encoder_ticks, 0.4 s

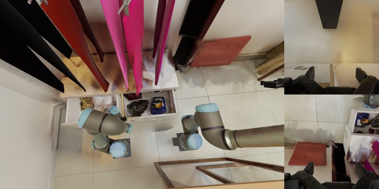R joints 1 -94 35 -33 -61 -91, 268 -577 1103, 48 0 -88, -4 100 -2, 88. L joints 67 -71 155 -166 -95 -22, 256 316 310, -18 0 -98, 0 100 0, 87. Camera 41 109 1764, 32 -3 -95, -10 -100 0
2054,979,2450,1675,1353,1017,88,2811,1241,3815,164,972,1800,87

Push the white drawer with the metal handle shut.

2054,979,2450,1675,1353,1017,88,2815,1252,3805,125,989,1803,88
